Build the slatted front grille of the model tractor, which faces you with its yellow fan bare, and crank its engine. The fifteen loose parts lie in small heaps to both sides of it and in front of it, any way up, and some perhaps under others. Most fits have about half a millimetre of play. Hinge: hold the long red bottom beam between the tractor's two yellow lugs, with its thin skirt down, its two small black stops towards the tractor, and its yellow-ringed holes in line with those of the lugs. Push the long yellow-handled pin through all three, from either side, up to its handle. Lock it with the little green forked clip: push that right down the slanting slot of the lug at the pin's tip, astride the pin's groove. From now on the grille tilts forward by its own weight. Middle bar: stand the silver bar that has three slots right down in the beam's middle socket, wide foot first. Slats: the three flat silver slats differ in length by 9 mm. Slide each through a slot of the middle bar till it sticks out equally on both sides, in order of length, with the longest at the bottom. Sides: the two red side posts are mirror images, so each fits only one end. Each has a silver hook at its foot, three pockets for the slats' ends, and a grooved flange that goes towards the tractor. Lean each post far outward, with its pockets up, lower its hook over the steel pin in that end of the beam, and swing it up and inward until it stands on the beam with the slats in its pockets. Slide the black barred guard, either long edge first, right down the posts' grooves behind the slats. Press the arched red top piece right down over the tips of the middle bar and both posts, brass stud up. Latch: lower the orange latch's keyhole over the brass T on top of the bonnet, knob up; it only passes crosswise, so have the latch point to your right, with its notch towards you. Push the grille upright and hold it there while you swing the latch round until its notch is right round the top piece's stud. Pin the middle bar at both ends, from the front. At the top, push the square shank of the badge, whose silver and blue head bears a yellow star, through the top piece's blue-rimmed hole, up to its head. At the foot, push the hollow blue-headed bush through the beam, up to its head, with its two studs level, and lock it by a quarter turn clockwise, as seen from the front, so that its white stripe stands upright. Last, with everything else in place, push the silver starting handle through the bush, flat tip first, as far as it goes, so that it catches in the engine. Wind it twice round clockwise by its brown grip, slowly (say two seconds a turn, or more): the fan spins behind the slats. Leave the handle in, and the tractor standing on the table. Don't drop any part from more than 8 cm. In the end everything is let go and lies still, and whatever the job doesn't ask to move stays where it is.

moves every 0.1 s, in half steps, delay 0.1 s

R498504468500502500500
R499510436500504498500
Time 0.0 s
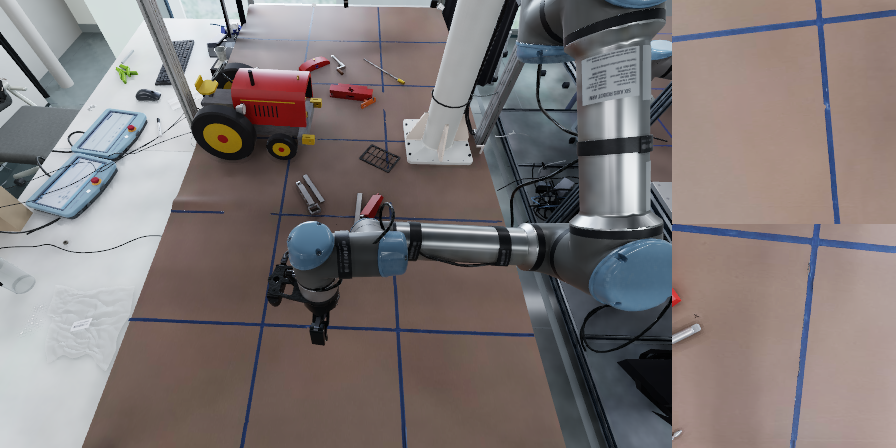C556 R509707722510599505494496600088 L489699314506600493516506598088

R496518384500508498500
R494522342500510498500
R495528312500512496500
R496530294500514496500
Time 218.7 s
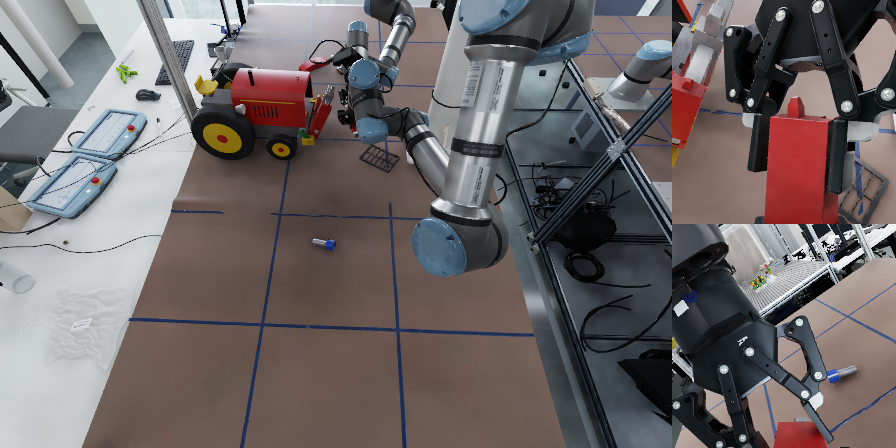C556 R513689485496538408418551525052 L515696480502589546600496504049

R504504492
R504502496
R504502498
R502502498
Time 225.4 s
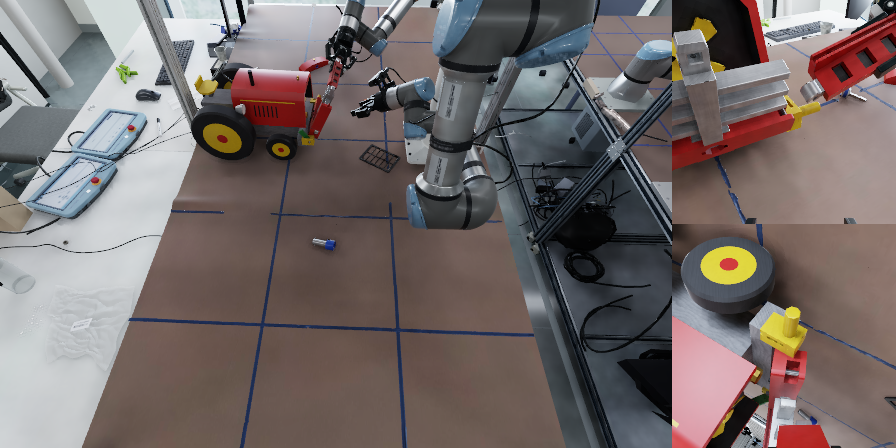C556 R492704565471550418589545496040 L515719532431558544554501584061

R466538498495512484490 L502500506
R476536495498506492490 L502500504
R484528495
R488522495
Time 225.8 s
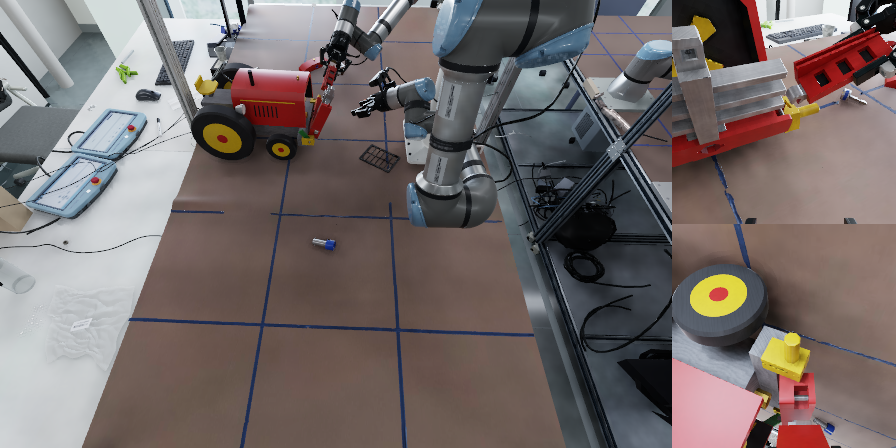C556 R488708565471550419592539491040 L516719533431557544554500584061

R492516496
R496510498
R498506498
R500504500
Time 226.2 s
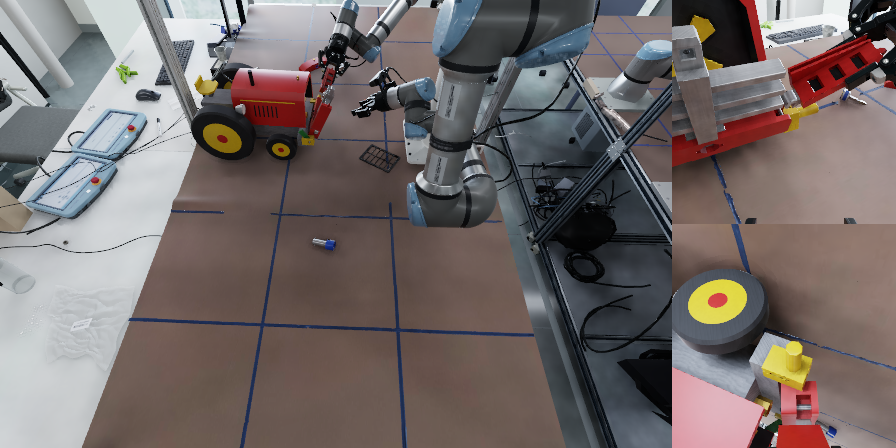C556 R487710565470550419592539491040 L516719533431557544554500584061

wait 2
R502502498
R504500498
R502506496
R500508494
R498512494
R496514494
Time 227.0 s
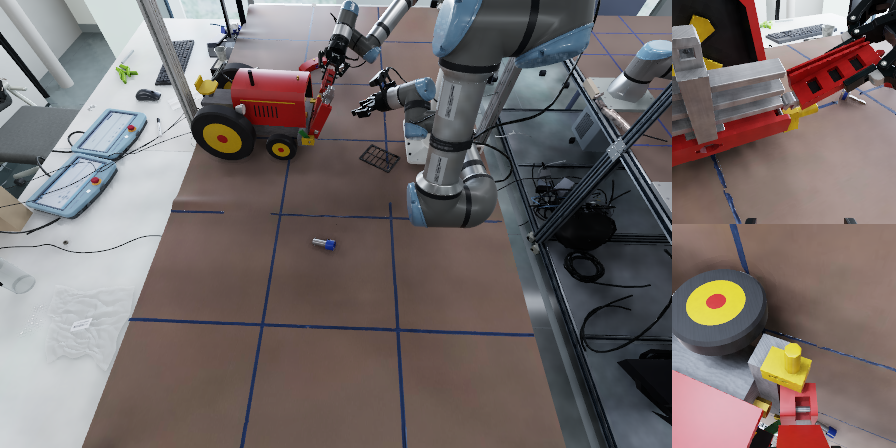C556 R487711564470550419592539491040 L516719533431557544554500584061

R494514496
R494512496
R494512496
R496510496
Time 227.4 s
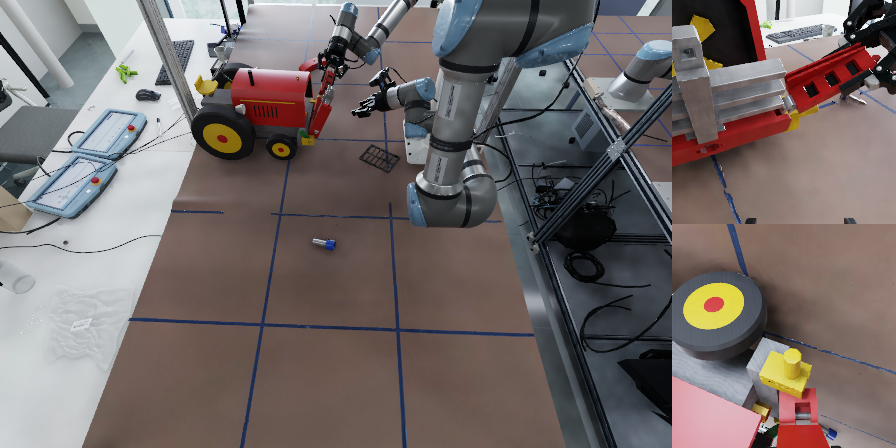C556 R486712564470550419592539490040 L516719533431557544554500584061

R496510496
R496510496
R498508498
R498508498
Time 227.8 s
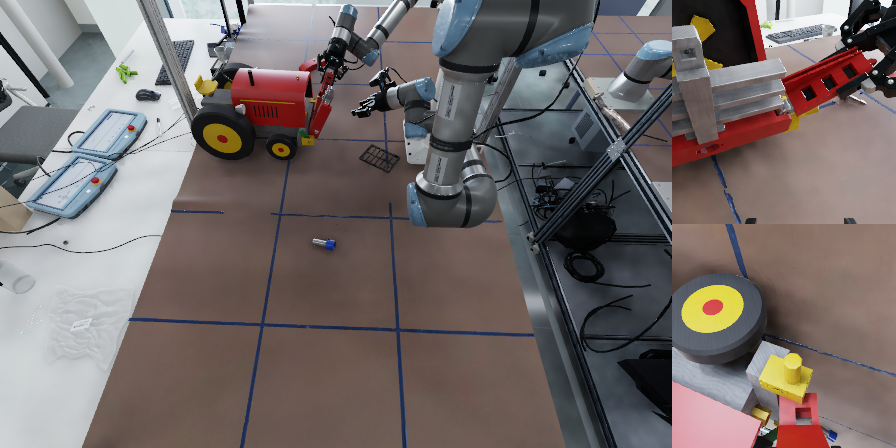C556 R486713563470550419592539490040 L516719533431557544554500584061

R498506498
R498506498
R498506498
R498508498
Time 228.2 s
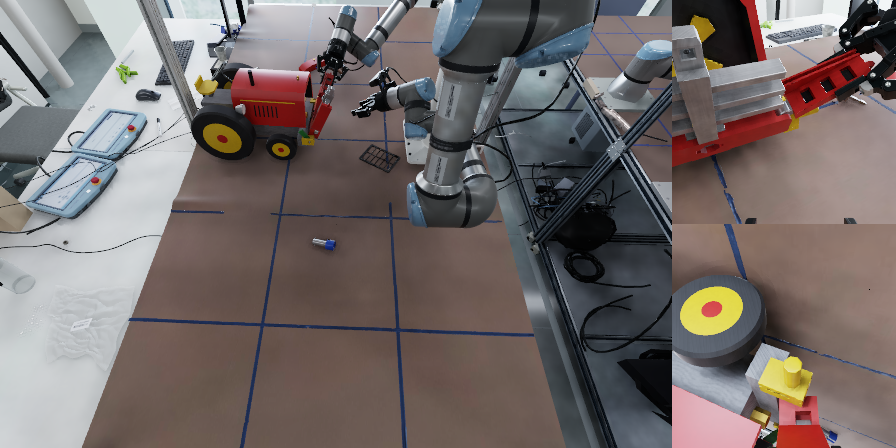C556 R486714563470550419592539490040 L516719533431557544554500584061

R496508498
R496508498
R496508498
R498508498
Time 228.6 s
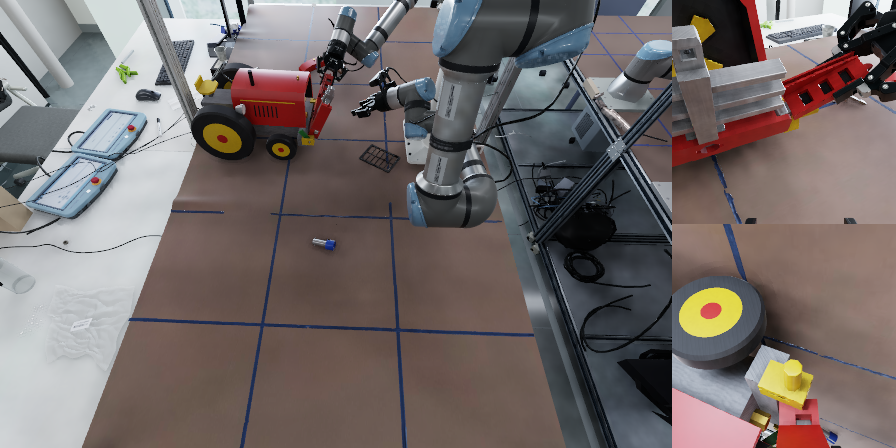C556 R485715563470550419592539490040 L516719533431557544554500584061

R498506498
R500504498
hold
hold
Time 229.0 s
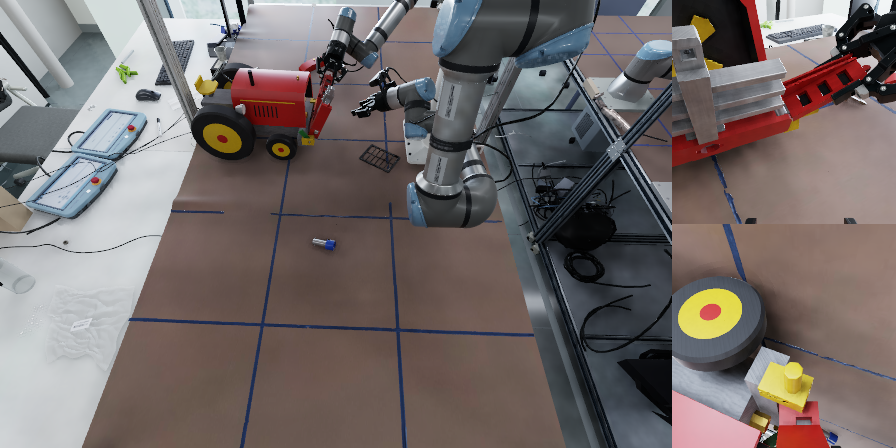C556 R485715563470550419592539490040 L516719533431557544554500584061

hold
R500500500504504500490
R502496498510506498490
R504494498514508497490
R504492496518508497490
R504490494520510497490
R504490494524510497490
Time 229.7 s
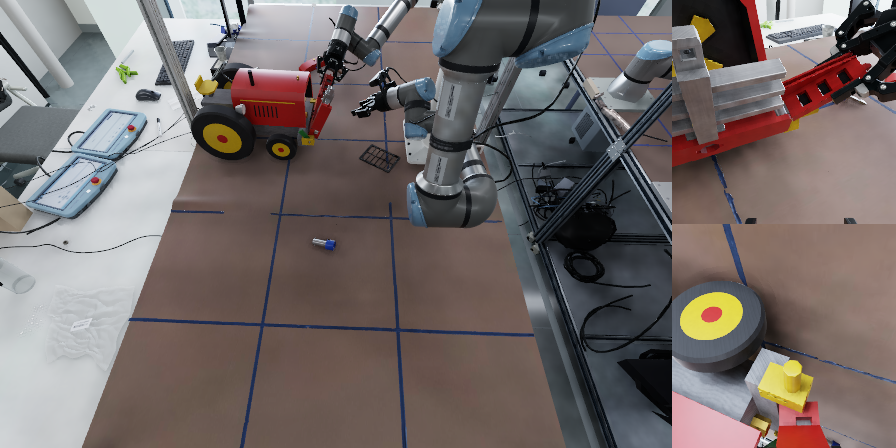C556 R485715562468555422592538490040 L516719533431557544554500584061

R506488492526512497490
R506488490530512497490
R505486488534514496490
R505486488536516496490
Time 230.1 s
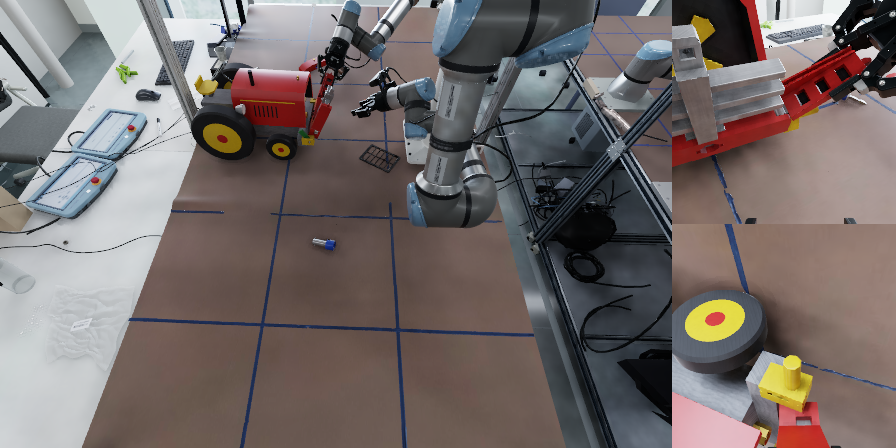C556 R486713561466563431592538489040 L516719533431557544554500584061

R505484486540516496490
R507484484542518496490
R507484482546518496490
R507484480548520496490
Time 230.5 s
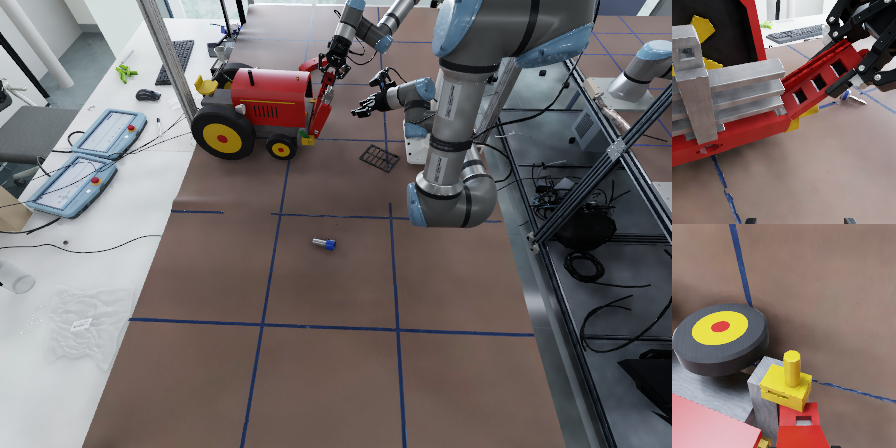C556 R486711559462574444592538489040 L516719533431557544554500584061

R505488484538516496490
R500500500500500500490
R500500500500500500490
R504496510494498500490
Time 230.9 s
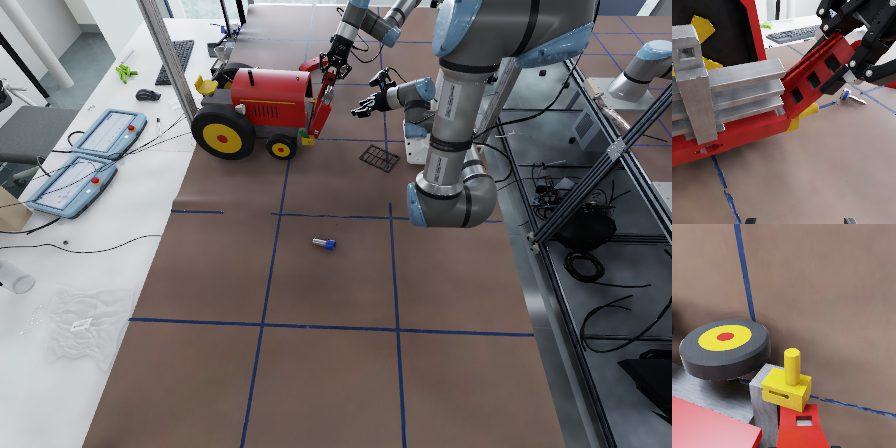C556 R487710557461580454592539489040 L516719533431557544554500584061

R509490518
R509488518
R507486514
R502490506
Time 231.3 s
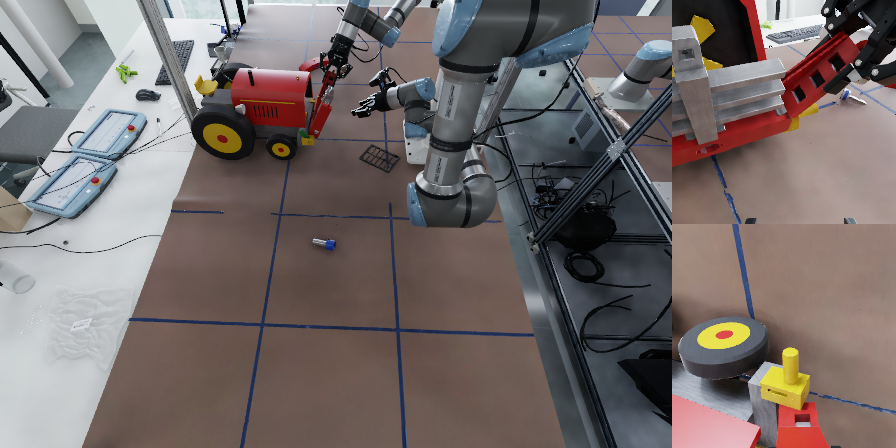C556 R488710559461580454592538489040 L516719533431557544554500584061

R494490494
R492492490
R490492491
R488500501
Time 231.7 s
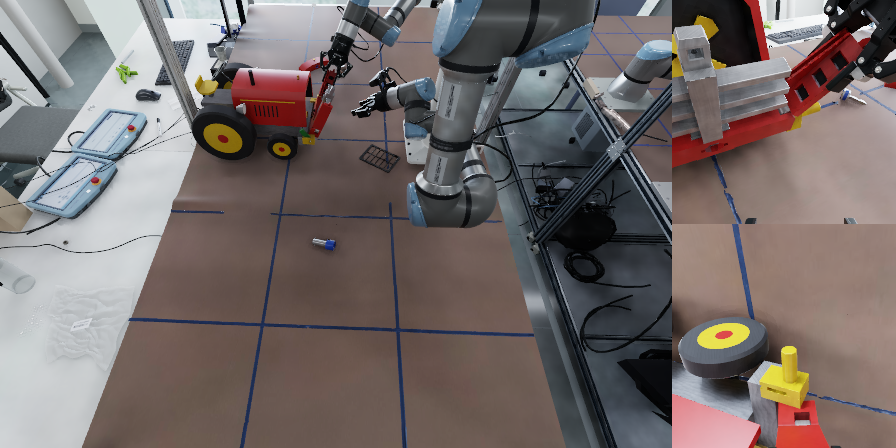C556 R487709558461580453592538489040 L516719533431557544554500584061

R490502504
R492502506
R494502506
R494502504
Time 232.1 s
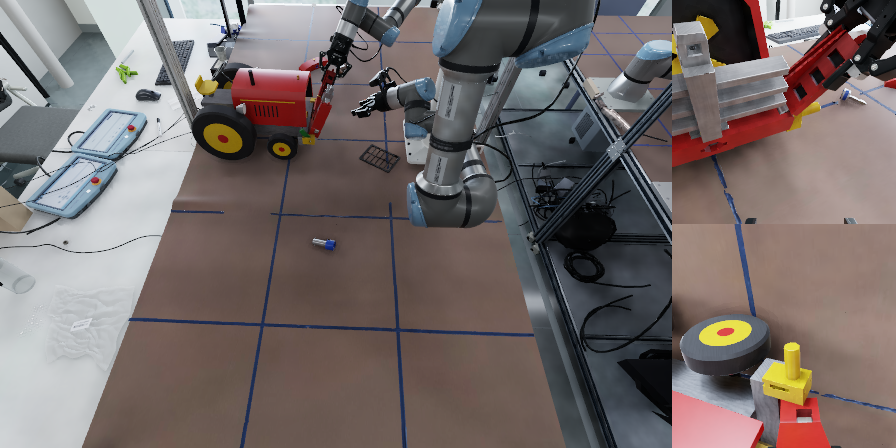C556 R487709558461579453592538489040 L516719533431557544554500584061

R496502504
R496502504
R494504508492496502490
R495506512484494503490
R495508516474490503490
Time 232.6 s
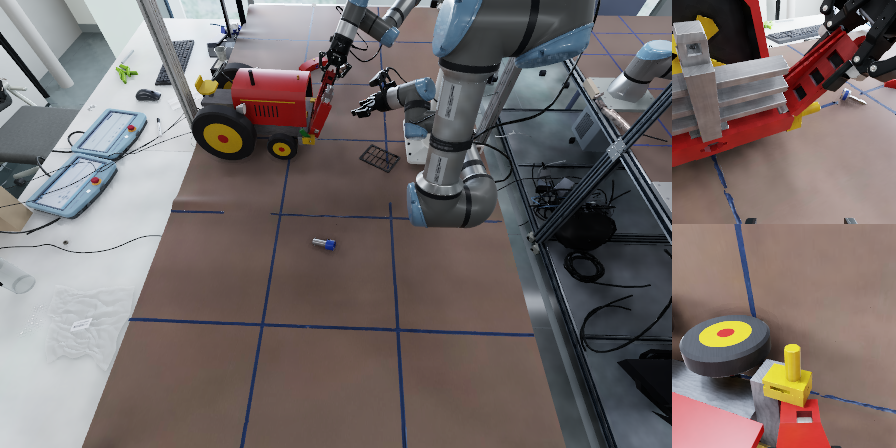C556 R486709559461579452592538489040 L516719533431557544554500584061

R495510518470488503490
R493512520466486504490
R493512520466486504490
R493512518464486504490
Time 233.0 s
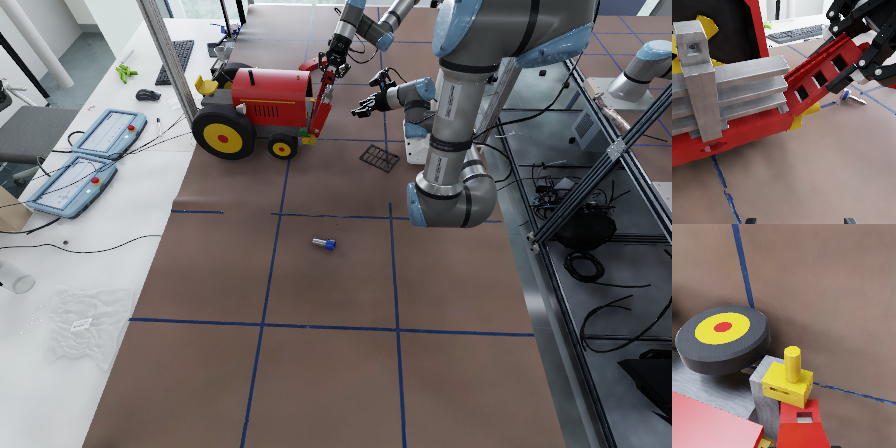C556 R486711560463571440592538489040 L516719533431557544554500584061

R493512518464486504490
R493512518464486504490
R493512518464486504490
R493514516464486504490
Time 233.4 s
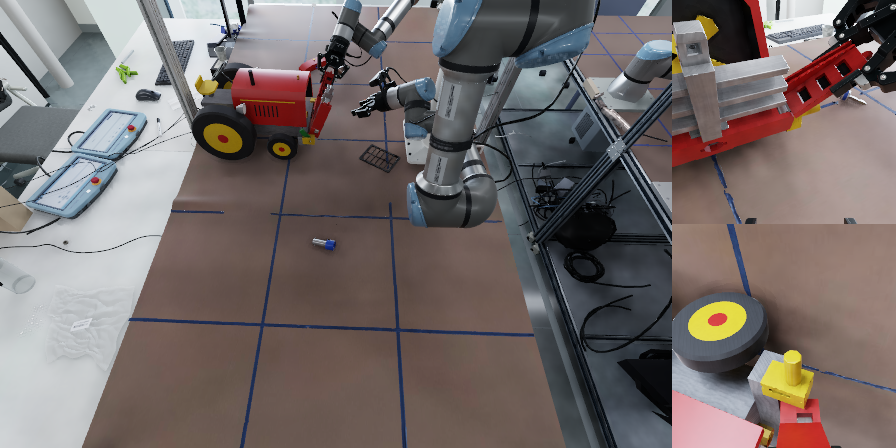C556 R485713562467561428592537489040 L516719533431557544554500584061

R493514516464486504490
R493510512472488503490
R494506510482492503490
R496502506490496502490
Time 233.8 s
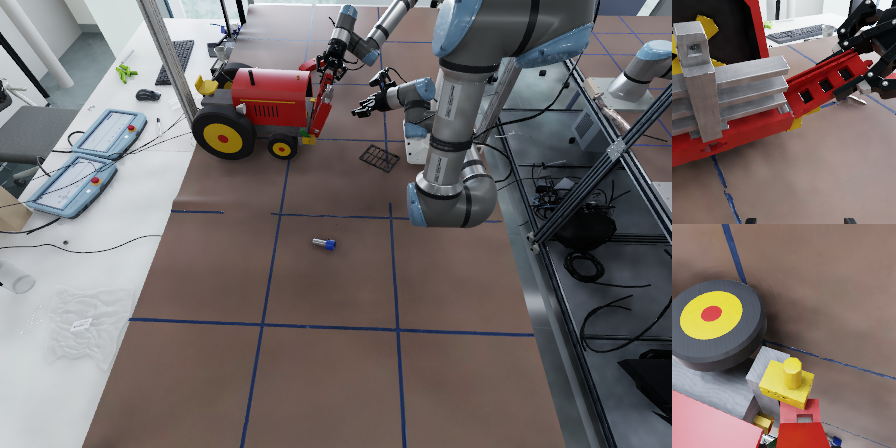C556 R485715564470550419592537489040 L516719533431557544554500584061

R496500504
R496498504
R496498504
R496498502
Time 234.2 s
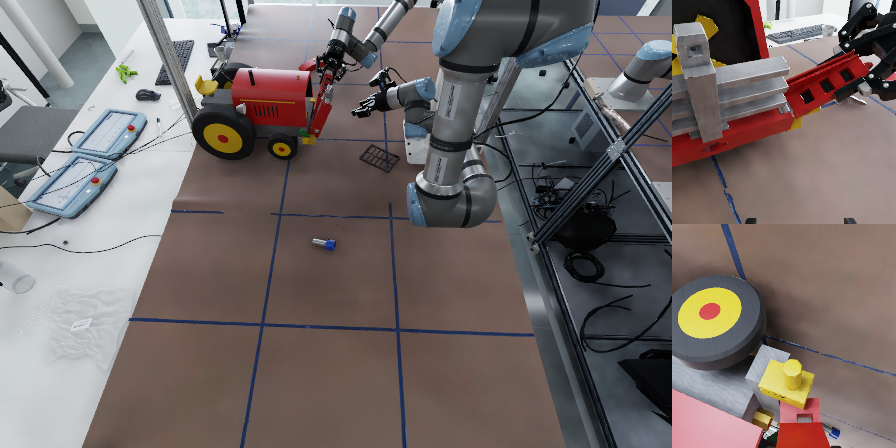C556 R485715564471548417592537489040 L516719533431557544554500584061

R496498502
R496498504500500498490
R496498504
R496500504
R496502502
R494504502
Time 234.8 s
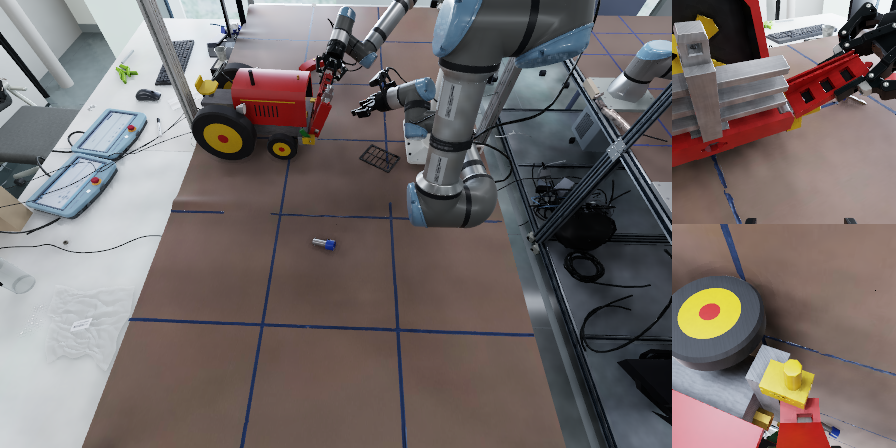C556 R485715564471548417592537489040 L516719533431557544554500584061

R494504502
R496504502
R496502502
R496502502
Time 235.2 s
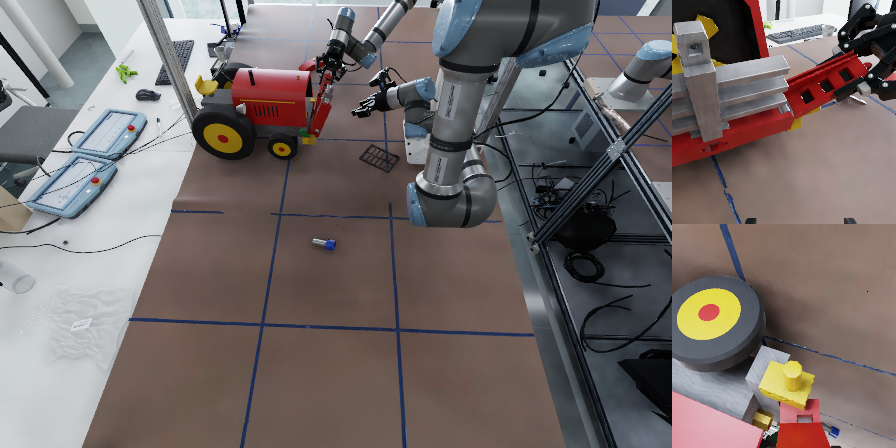C556 R484715564471548417592537489040 L516719533431557544554500584061

R496500502
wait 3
R498498500504502500490
R500496498508504500490
R500494496514506499490
R502492496516508499490
R502490494520508499490
